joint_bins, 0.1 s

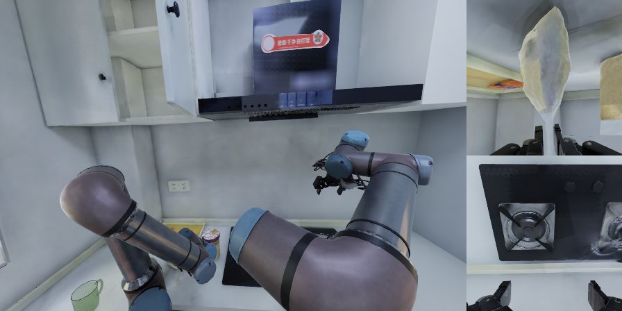R joints 44 -126 111 -95 -70 -40, 377 -371 413, 49 1 -87, 2 100 2, 88. L joints 39 -100 152 -87 -26 -147, 370 441 128, 47 85 -24, -88 48 0, 15. Camera -336 6 731, 98 9 -17, 9 -100 -5

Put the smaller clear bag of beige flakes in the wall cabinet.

128 128 128 128 128 128 255 128 116 120 150 128 126 1
